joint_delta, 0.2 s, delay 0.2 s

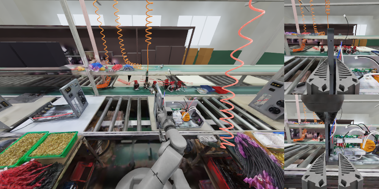R joints -80 -23 -29 -92 6 31 -31, 454 -158 94, 100 2 -8, 3 -100 1, 53. L joints 58 -16 49 -94 10 16 50, 563 -130 262, 99 3 -15, 4 -100 0, 25. Base. Camera 48 24 717, 84 0 -54, 0 -100 0

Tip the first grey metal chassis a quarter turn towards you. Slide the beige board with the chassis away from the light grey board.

R500500500500500500500501 L492504508503487506506475 B500500500
